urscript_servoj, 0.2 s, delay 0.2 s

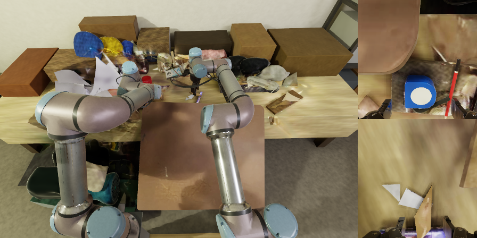R joints 97 -23 27 -92 -94 120, 854 -83 44, -1 -7 -100, 92 -38 1, 60. L joints 78 -55 85 -137 -87 -10, 771 290 87, 30 -1 -95, 1 100 0, 88. Camera -108 36 922, 63 1 -78, -1 -100 -2
servoj([1.6951, -0.4101, 0.4654, -1.6093, -1.6361, 2.0980]) # right
rq_move(80) # right
servoj([1.3553, -0.9557, 1.4891, -2.3980, -1.5099, -0.1787]) # left
rq_move(0) # left

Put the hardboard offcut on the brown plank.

servoj([1.6843, -0.3549, 0.3998, -1.5673, -1.5874, 2.1263]) # right
rq_move(123) # right
